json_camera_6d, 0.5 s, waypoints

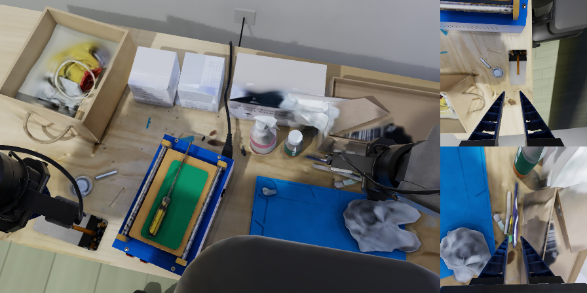R 320 47 809, 1 4 100, 15 -99 4, 25. L -335 106 688, 0 32 95, -31 90 -30, 30. Camera 848, 0 -32 -95
{"right": {"position": [0.320, 0.047, 0.809], "rotation": [-0.989, -0.145, 0.019, 0.146, -0.988, 0.043], "gripper": 0.025}, "left": {"position": [-0.335, 0.106, 0.688], "rotation": [0.952, 0.293, -0.094, -0.307, 0.902, -0.302], "gripper": 0.030}}

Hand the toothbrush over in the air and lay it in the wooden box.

{"right": {"position": [0.332, 0.048, 0.860], "rotation": [-0.978, -0.207, 0.032, 0.208, -0.977, 0.037], "gripper": 0.025}, "left": {"position": [-0.334, 0.107, 0.688], "rotation": [0.952, 0.292, -0.094, -0.307, 0.903, -0.302], "gripper": 0.030}}
